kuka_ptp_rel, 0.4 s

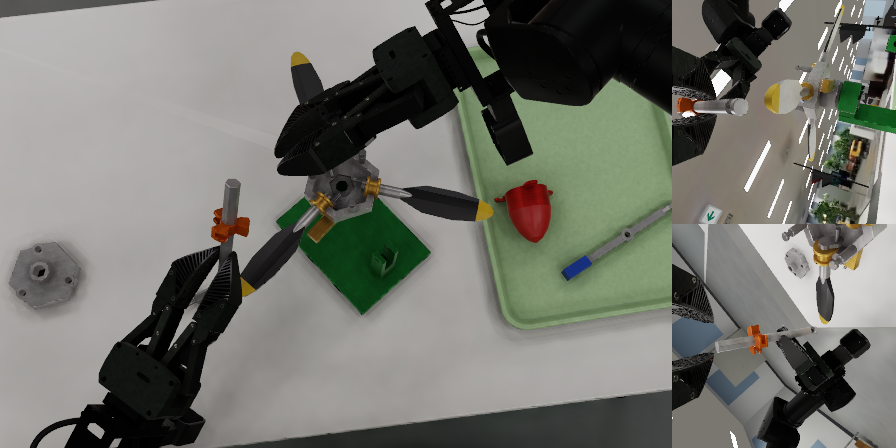R joints -84 -29 91 -71 91 -39 -60, 452 74 307, -33 89 -30, -76 -7 65, 30. L joints -7 65 -73 -104 -135 61 -9, 381 144 231, 77 -59 25, 63 74 -22, 12. Camera 151 55 1082, 28 -3 -96, -10 -99 0

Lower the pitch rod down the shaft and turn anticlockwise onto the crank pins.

R: PTP_REL {A1 -0.77, A2 0.47, A3 0.01, A4 -1.95, A5 1.46, A6 0.57, A7 1.58}
L: PTP_REL {A1 -0.02, A2 0.00, A3 -0.04, A4 0.01, A5 0.08, A6 -0.05, A7 0.08}
L: GRIP(0.0)
